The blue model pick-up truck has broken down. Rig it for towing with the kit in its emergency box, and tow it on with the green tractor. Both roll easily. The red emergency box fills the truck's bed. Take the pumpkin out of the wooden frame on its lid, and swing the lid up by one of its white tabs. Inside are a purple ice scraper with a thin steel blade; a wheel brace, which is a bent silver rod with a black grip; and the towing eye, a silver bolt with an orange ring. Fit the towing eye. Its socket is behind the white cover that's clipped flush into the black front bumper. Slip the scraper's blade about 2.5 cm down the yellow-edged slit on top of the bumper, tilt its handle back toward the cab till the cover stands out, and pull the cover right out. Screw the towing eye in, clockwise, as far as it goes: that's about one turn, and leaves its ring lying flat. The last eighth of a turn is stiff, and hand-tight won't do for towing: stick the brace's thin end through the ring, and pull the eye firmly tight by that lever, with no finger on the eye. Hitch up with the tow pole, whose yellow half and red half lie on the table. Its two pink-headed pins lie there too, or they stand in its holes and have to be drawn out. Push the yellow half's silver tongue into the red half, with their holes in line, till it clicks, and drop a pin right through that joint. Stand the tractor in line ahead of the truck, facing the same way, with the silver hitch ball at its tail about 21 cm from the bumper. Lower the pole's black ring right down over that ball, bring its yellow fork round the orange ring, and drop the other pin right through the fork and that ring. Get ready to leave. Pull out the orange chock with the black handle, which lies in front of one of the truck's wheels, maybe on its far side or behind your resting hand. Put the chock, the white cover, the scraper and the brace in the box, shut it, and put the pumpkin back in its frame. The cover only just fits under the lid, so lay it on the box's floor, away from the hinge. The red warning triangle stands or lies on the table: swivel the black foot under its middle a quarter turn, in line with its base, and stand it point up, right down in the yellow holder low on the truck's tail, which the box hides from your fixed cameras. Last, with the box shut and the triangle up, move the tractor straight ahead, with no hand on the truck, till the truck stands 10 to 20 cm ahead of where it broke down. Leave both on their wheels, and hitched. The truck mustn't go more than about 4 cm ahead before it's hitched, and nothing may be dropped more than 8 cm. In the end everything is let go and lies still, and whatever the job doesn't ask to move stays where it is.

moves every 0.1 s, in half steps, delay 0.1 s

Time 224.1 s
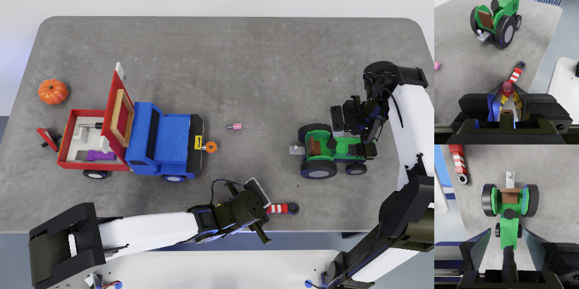C566 R584680330497600496505504600068 L532696295560572535551500414018

L501516498
L501516498
L501508498
hold
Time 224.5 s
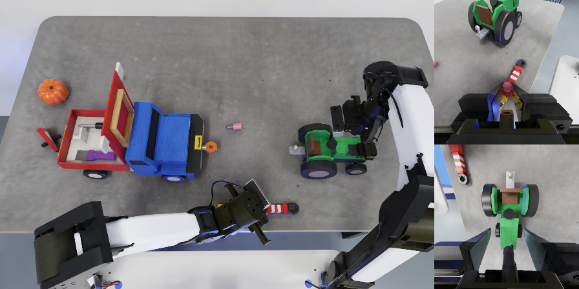C566 R584680330497600496505504600068 L532698295560572535551500414018

hold
hold
R498496496498516499500 L500502500499500502516
R496494492498534499500 L500502500500500500516
R495494489496544499500 L500500500500500500513
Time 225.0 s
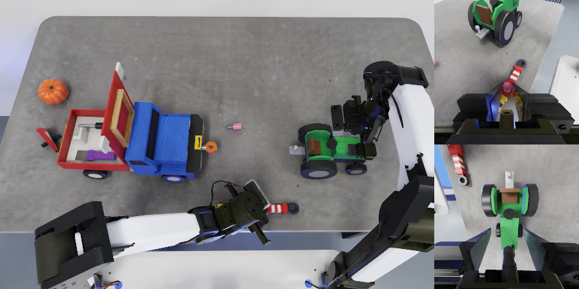C566 R584680329497600496510505599068 L532698295560572535551500414026

R493492488496548499500
R493492488496548499500
R492492490496548499500
R491490492497548498500
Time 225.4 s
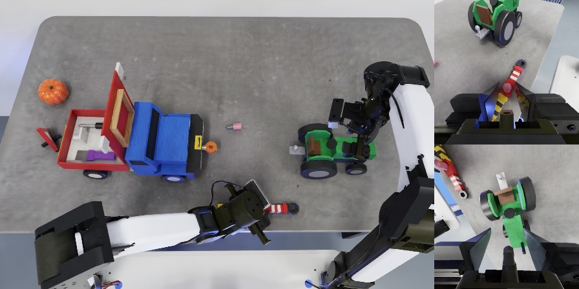C566 R583679327496600493538508592068 L532698295560572535551500414033

R489490491498548499500
R489492488497546501500
R490496486496546499500
R488498485496548499495 L487486491
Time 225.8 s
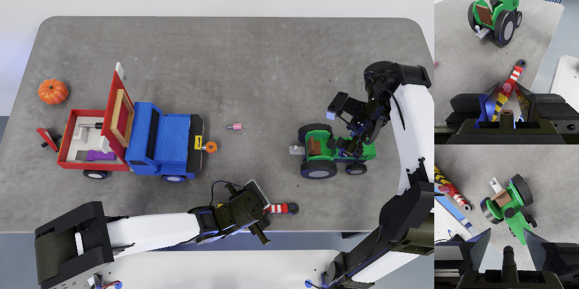C566 R581677326495600493560509579068 L532698295560572535551500414033

R487496487496548499495 L473468482
R487496487496548499500 L465458480
R488498485497548498500 L464458479
R487500484497548498500 L477478487
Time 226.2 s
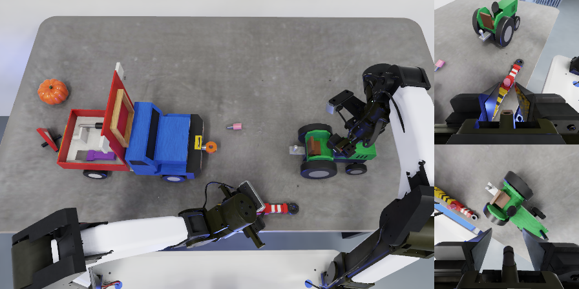C566 R579676323492599491583511555064 L528692292560572535550500414033

R485500486498548499500 L491494496
R484502487498546499500 L497502498
R486502488498546499495
R484504487498548499494
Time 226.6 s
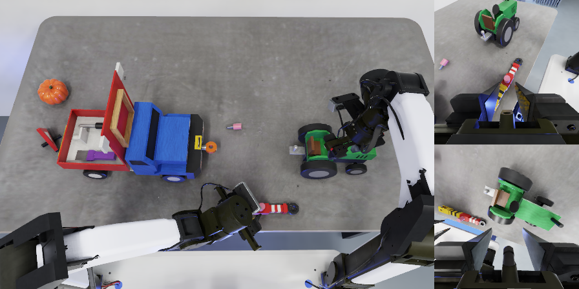C566 R576676319490599491595512529062 L526690291560572535550500414033

R481506485498548499500
R478508486499548497500
R480508487499548497500
R478510486499548497500
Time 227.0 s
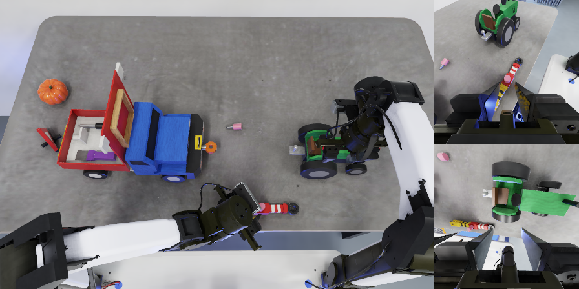C566 R572677316488599491599512500058 L526690291560572535551500414033

R478512483498548499500
R476512482499548497494
R474514481499548497494
R472516481499548497494
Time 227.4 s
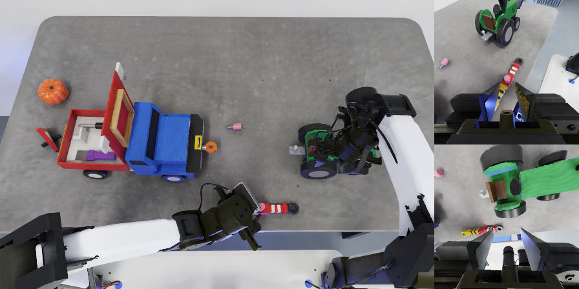C566 R567679312486599492596512475056 L526690291560572535551500414033

R472518481499548497500
R470518480499550497500
R470518480499550497500
R469520482499550497495
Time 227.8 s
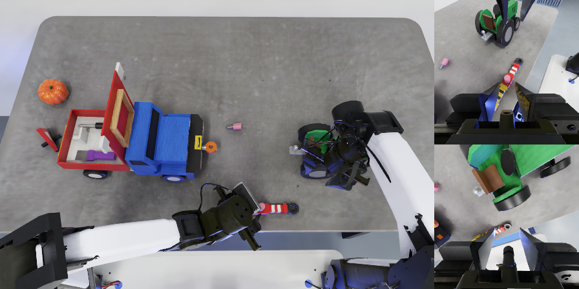C566 R560683306484599494583510445050 L526690291560572535551500414033

R470520483499548497495
R472520481499548497500
R473520482499550497500
R475520484498550496500
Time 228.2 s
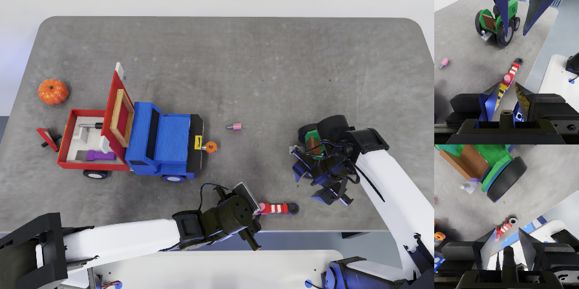C566 R553687301483598496564508424046 L526690291560572535551500414033

R475518486498550496500
R477518487498550496494
R482518488498548496494
R492512495499534494500
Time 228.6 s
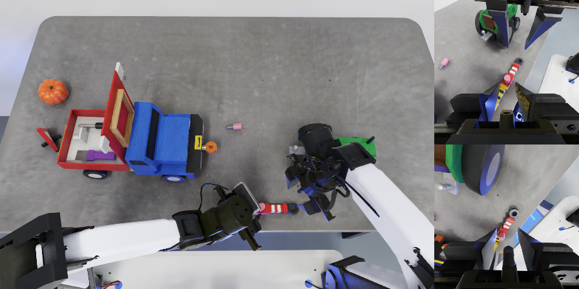C566 R547690297482598497540505408042 L526690291560572535551500414033

R495510497501530496500
R495512497501530496500
R493512496498530496500
R499508502501520496500
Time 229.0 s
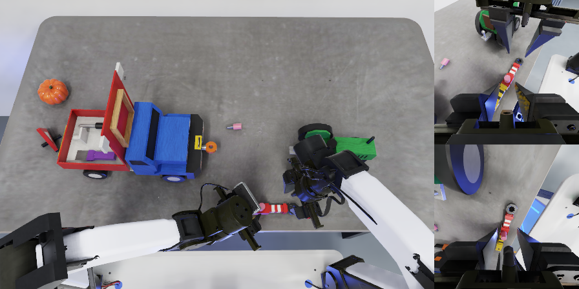C566 R544692295482598498522502402040 L526690291560572535551500414033

R500508500501518496500
R499508497501522496500
R498510496501524496500
R497510498501526496500
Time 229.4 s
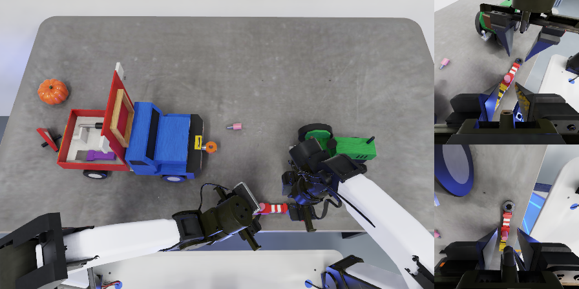C566 R543693294481598498510499401040 L526690291560572535551500414033

R502506501501518496500
R505504503502510494500
R507502504503504495500
R507502504503502495500
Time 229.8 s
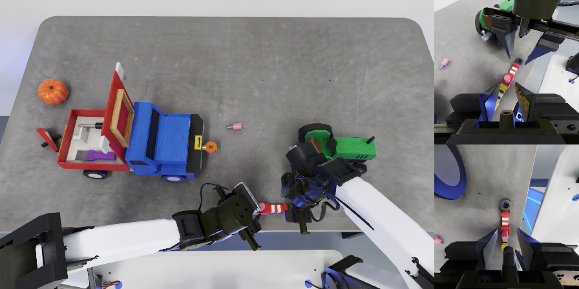C566 R542694293481598498502498400040 L526690291560572535551500414033

R508502505503502495500
R508502505503502495500
R506502506
R503502502
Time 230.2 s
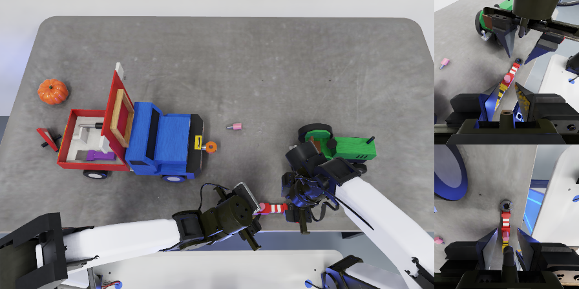C566 R542694293483598499501499400040 L526690291560572535551500414033

hold
hold
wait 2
R493524500
R486550503504500501500
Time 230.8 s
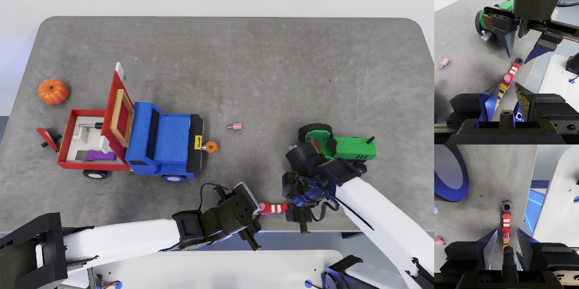C566 R542695294483599499501499400040 L526690291560572535551500414033

R484556506504500501494
R485548509505500503494
R487542508503500502494
R489540505
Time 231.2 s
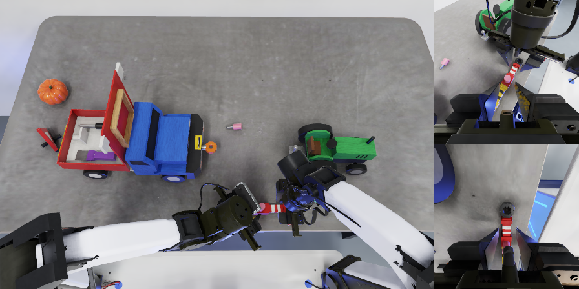C566 R540705294483599500501500400034 L526690291560572535551500414033

R492522504
R495508504
R496500502502500501468
R500500500500500500468
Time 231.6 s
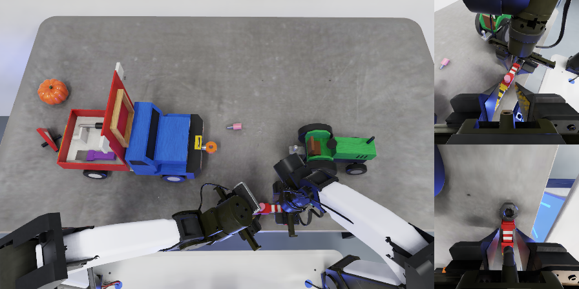C566 R539709294483599501501501400025 L526690291560572535551500414033

R500500500500500500483
R500500500500500500484
R500500500500500500484
R500480500
R500460500
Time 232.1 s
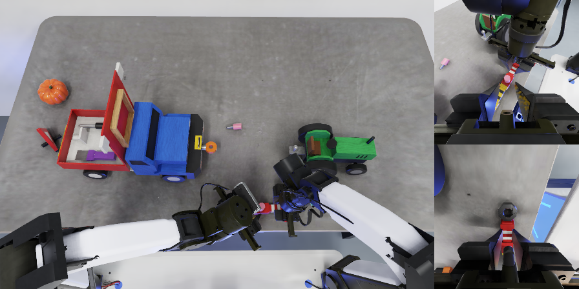C566 R539709294483599501501502400018 L526690291560572535551500414033

R498448499
R498448496
R498468496
R499488497
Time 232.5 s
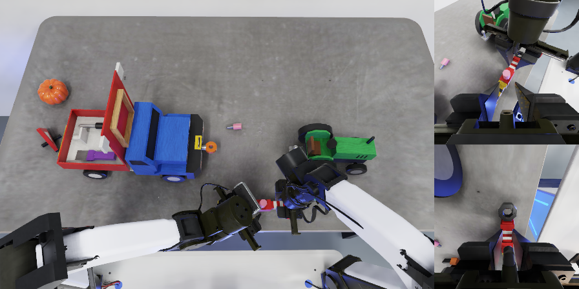C566 R539700295483599502501502400018 L526690291560572535551500414033

hold
R497496501
R497496501
R496496502
R496496502
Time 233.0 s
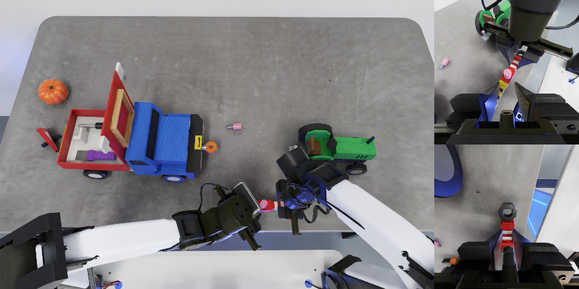C566 R540700294484599501501501400018 L526690291560572535551500414033

hold
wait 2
L484506513509490494500
L465512527516480487500
L460510536520474480500
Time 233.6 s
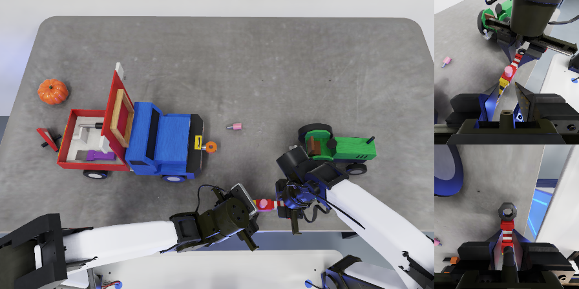C566 R539699294483599501501502400018 L523692292559570539554502416033

L464502541523472477500
L465498542523472477500
L461502541524472478500
L450508546525468480500
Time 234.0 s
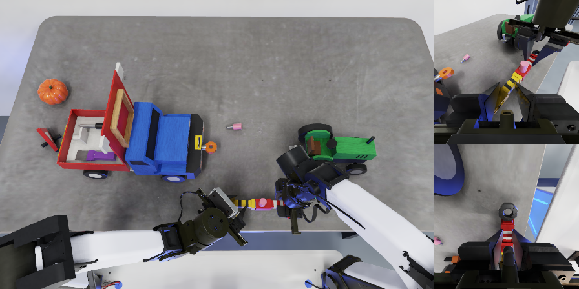C566 R539699295483598502500503400018 L516693297562555556565503424034

R503502492 L441512554524462485500
R529496485497496498490 L443512551522464488500
R554490490499494497490 L460508531518476488500
R570486491501492496490 L469506522515482488500
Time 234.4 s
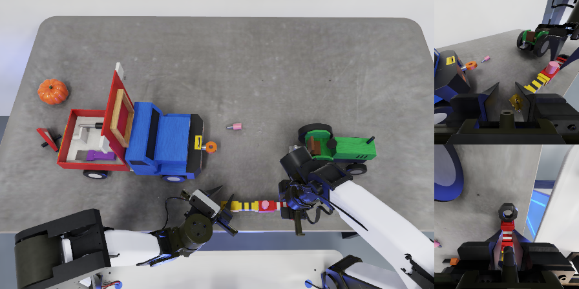C566 R543699293484599501501501400018 L507696305554540574579504439034

R548492493502492497490 L479504517510488492500
R549492494503492495490 L492496509505494496500
R565488495503494492490 L498494503
R577486496504494491490
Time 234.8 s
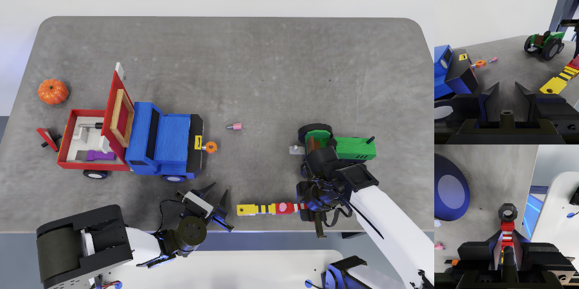C566 R553696292485599501504501400018 L504696307551534579583504445034

R554490497504492491490
R531474523507496490490
R519454544509502489490
R515464539509506489490
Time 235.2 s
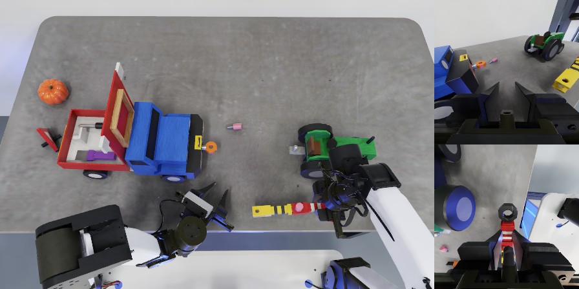C566 R561693292488599501507502400018 L504696307551534579584504445034

R490476534503508492490
R468478539499510494490
R453472550502512497490
R470482535502510497490
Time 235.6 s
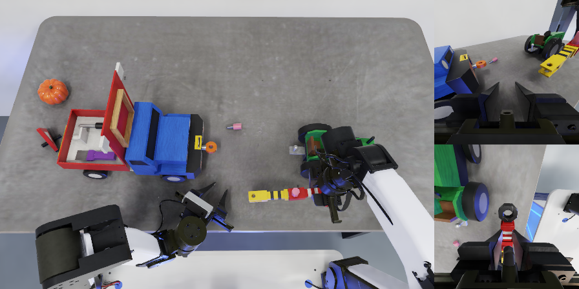C566 R557686300491599504505504400018 L504696307550534579584504445034

R473484535499510497490
R464480544497510498490
R454478556498510499490
R469486537498510499490
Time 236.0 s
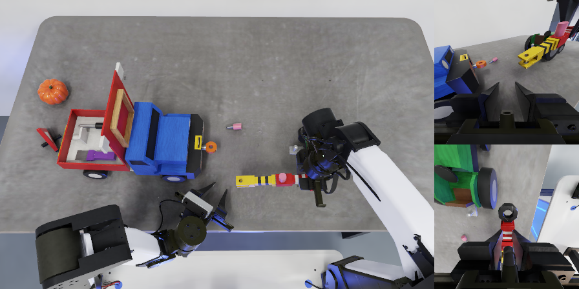C566 R549682308491600502501502400018 L504696307550534579584504445034

R477492542496508499490
R477492557493506503490
R470492571494506506490
R482494546496504502490
